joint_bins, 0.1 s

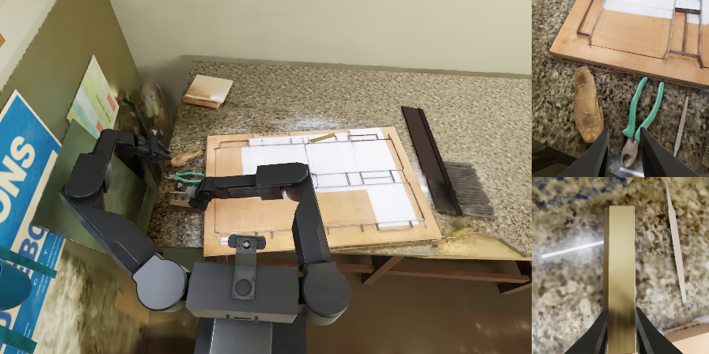R joints -87 -9 105 -80 -91 -6 46, 377 247 38, 6 48 -88, 99 -12 1, 23. L joints 99 -52 -113 46 74 -74 -12, 538 368 138, 27 -66 -70, -93 -37 -1, 27. Camera -184 -46 1088, 56 1 -83, 5 -100 2

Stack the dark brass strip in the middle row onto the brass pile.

129 128 128 129 128 128 128 29 128 128 128 128 128 128 128 72
